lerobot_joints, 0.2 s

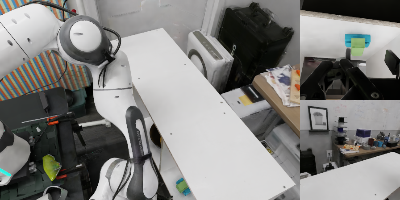R joints -156 -81 139 -122 154 105 -142, 485 -195 82, 70 17 -70, -24 97 -1, 60. Camera 339 -445 974, 20 61 -77, 95 -31 0
{"j1.pos": -156.5, "j2.pos": -81.2, "j3.pos": 138.9, "j4.pos": -122.2, "j5.pos": 153.9, "j6.pos": 105.5, "j7.pos": -141.6, "grip.pos": 67}

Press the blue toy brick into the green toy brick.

{"j1.pos": -155.3, "j2.pos": -80.7, "j3.pos": 138.4, "j4.pos": -123.6, "j5.pos": 154.4, "j6.pos": 104.3, "j7.pos": -142.1, "grip.pos": 67}
